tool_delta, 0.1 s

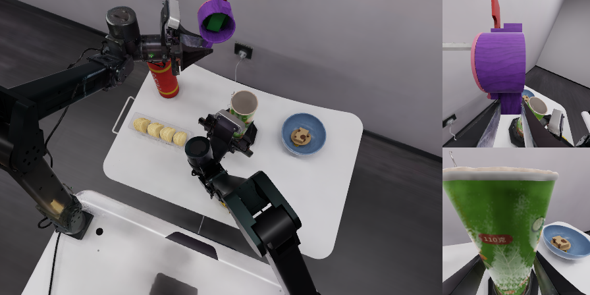R 54 788 335, 57 14 81, 82 3 -58, 68. L -34 605 436, 99 9 12, 14 -26 -96, 31. Camera 912, 0 95 30, 100 0 0

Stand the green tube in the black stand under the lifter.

R500500500500500500465 L496503504503498515469
